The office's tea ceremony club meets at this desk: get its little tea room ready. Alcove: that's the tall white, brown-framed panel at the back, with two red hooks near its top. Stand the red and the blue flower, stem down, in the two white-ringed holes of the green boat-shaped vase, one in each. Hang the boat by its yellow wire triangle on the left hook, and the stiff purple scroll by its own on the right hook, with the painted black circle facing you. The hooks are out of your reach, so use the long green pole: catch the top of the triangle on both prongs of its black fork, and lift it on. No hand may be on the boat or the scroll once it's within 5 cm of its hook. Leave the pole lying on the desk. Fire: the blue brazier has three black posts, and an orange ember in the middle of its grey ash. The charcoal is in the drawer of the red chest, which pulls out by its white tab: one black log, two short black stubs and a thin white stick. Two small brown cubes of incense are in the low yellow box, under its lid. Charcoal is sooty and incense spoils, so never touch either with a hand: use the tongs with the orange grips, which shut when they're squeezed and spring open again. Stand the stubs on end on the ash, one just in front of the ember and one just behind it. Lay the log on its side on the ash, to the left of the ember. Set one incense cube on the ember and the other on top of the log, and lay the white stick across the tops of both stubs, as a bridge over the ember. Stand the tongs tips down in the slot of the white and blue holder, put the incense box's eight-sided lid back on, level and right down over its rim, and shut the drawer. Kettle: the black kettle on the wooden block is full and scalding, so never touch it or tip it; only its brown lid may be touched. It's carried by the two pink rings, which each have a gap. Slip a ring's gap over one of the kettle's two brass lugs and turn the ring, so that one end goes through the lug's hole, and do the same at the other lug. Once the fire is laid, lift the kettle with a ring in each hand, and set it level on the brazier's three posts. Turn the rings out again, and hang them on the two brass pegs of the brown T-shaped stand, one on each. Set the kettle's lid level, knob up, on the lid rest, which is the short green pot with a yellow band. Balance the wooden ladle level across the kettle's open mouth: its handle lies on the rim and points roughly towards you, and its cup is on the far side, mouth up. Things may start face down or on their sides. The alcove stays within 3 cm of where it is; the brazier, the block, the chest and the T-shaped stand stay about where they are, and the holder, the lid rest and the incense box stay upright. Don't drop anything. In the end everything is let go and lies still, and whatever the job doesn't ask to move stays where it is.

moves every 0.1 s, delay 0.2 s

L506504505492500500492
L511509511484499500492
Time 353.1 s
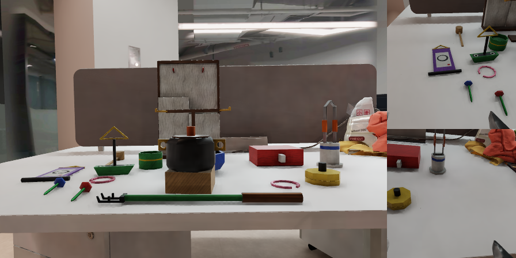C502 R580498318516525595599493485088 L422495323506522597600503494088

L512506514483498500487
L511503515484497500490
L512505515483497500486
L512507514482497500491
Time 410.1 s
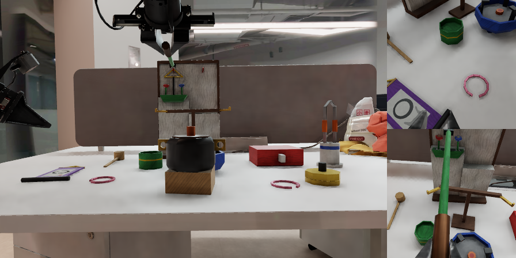C502 R489463374496535593600501504014 L427499369564550559565507424019

R515492469497491499490 L492513496495512505505
R514493469497491498490 L492513496495512505500
R514493469497491498490 L491513496495512505500
R514494468497491498490 L490513495495511506500
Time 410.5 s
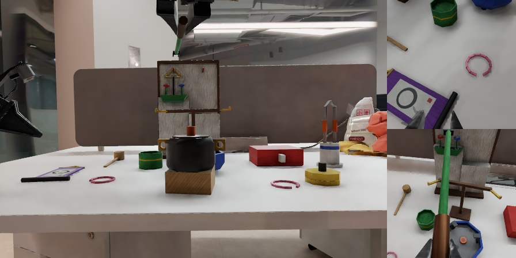C502 R496457362488537592599502512014 L423503370566558547553508416023

R515495468496491497490 L489513495495511507500
R515495469496492497490 L489513495495511507500
R515496468496492497490 L490513495494511506500
R514496468496491497490 L490513495494511506500
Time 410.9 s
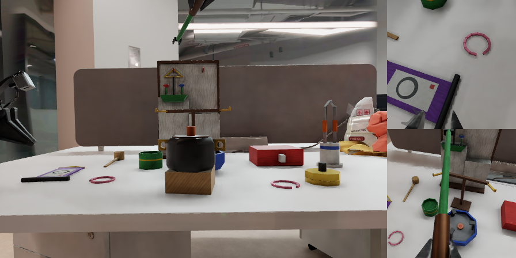C502 R502451349479539590598503522014 L418507371567565536541509409023

R513497470497491497490 L490512495494510506500
R511498474497492497490 L491510494494509505500
R509500479497494497490 L493509494495508504500
R507502483497495497490 L495507494495506503500
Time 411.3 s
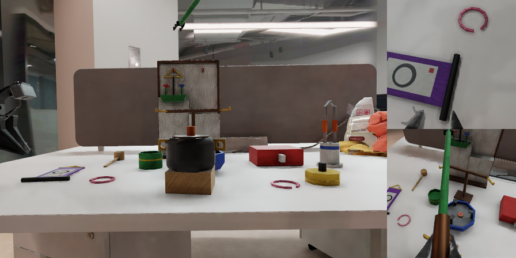C502 R509447337471540587595503530014 L414512372564573524528507404023

R505503486497495497490 L496505494496505502500
R502504491497496497490 L498503494496503501500
R499506495498497498490 L497505495496504501500
R497506498498498498490 L495506496496505502500
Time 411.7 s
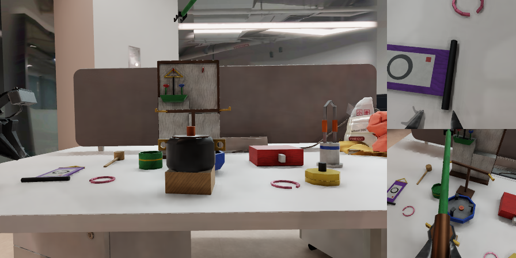C502 R512445331467542585594503535014 L412514372562576518520506402023

R497505500 L495506495495505502500
R497504500 L495505494495505502500
R497504500 L496505494496505502500
R497504501 L495506494496505502500
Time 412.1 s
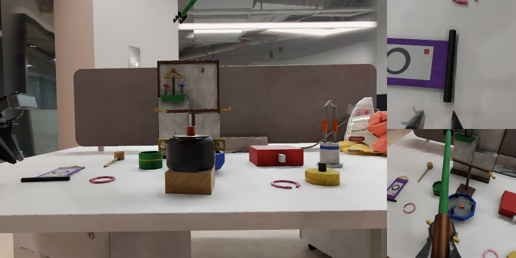C502 R513445330467543584593502536014 L410516373560579512514504401023

R498503501 L497504494496503501500
L500501493496502500500
L501499494497501499500
L502500494
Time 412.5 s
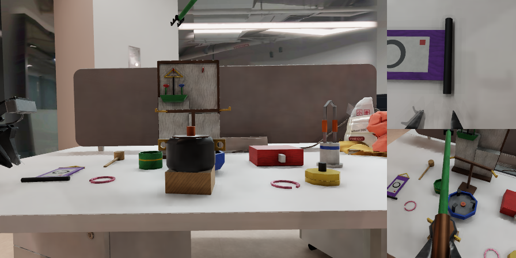C502 R512446330466544583593502537014 L408518373558581508509503400023

L502501494
L502500494
L501500496
L501500497
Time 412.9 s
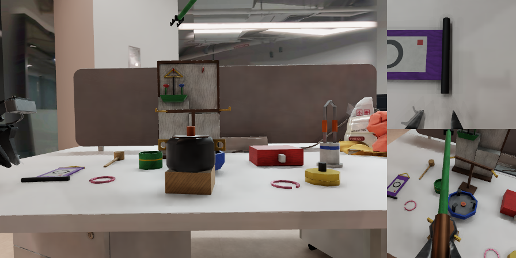C502 R512446330466544583593502537014 L408518372558581507509502400023

hold
hold
hold
L504506501
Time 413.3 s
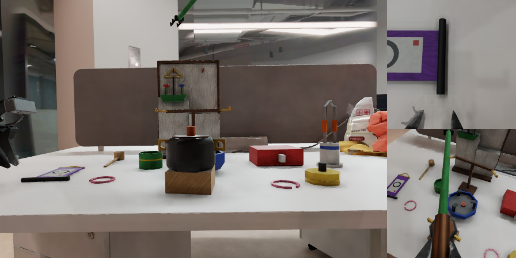C502 R512446330466544583593502537014 L408518372559581506509501400023

L508511501
L508512503
L509509504
L507507504
L505504504
